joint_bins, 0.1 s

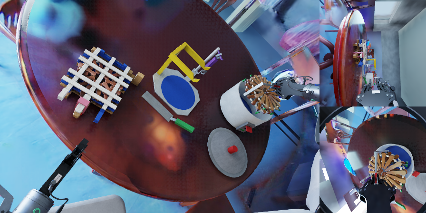R joints 14 62 23 -64 141 29 -70, 454 -681 238, 62 -10 -78, -78 6 -63, 8. L joints 23 50 40 -110 -113 -6 -31, 306 71 122, 74 -67 0, 0 1 100, 18. Camera 136 197 697, 38 -51 -77, -22 -86 46

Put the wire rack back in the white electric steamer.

134 125 129 132 124 132 127 0 128 128 128 128 128 128 128 68
